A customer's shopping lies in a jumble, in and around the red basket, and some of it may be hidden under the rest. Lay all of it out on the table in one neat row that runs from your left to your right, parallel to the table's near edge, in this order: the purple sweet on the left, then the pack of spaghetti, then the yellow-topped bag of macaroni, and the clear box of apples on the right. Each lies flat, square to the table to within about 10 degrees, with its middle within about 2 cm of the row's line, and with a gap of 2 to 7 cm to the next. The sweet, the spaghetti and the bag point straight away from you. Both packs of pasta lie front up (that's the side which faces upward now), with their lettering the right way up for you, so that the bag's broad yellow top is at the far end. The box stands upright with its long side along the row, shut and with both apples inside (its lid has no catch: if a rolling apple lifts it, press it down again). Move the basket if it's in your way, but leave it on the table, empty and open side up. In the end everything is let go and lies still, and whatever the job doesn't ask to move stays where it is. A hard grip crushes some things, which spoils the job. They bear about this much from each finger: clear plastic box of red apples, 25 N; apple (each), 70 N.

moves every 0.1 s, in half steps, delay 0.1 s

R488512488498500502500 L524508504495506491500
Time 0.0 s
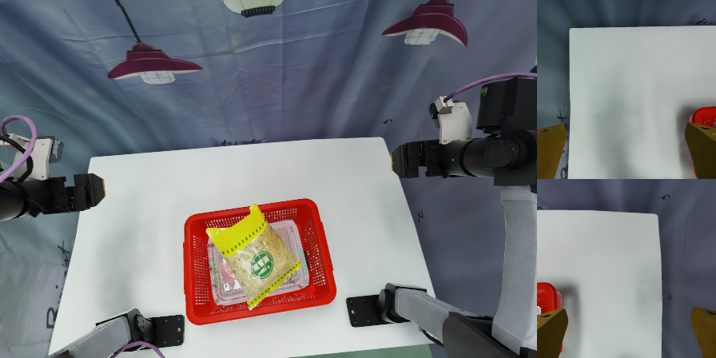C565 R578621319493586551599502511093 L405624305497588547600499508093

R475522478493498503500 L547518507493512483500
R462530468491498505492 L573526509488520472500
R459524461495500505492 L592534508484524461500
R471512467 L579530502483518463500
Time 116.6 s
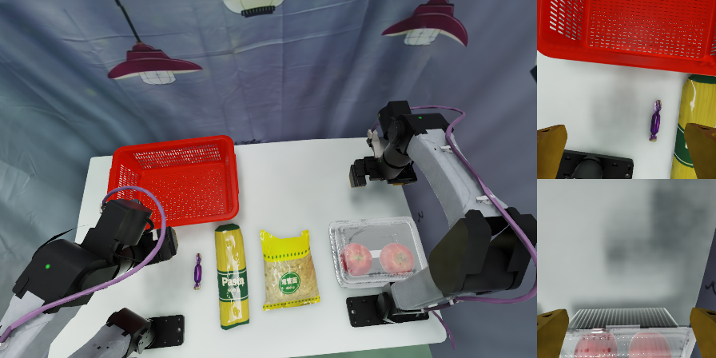C565 R571669326500600502600500505092 L433653283490594534597501524092

hold
hold
hold
hold
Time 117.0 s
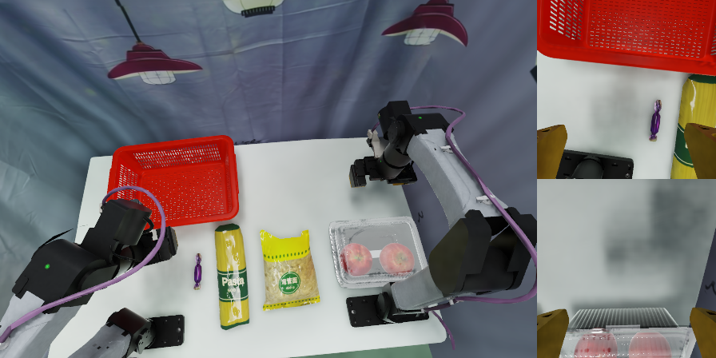C565 R571669326500600502600500505092 L433653283490594533597501525092

hold
hold
hold
hold
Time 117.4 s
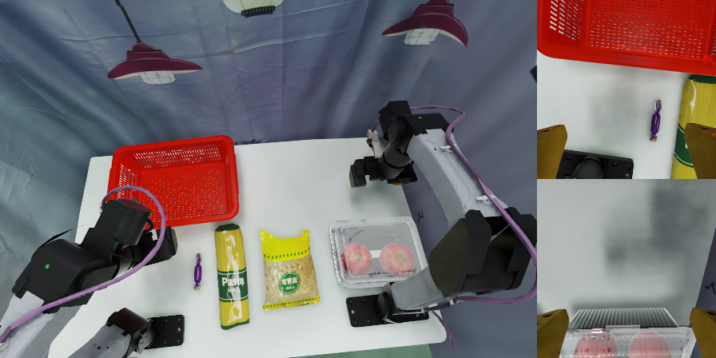C565 R571669326500600502600500505092 L432653283490594533597501525092

hold
hold
hold
hold
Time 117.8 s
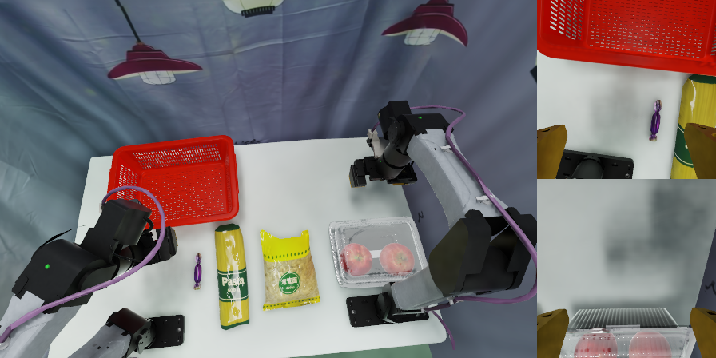C565 R571669326500600502600500505092 L432653283490594534597501525092

done
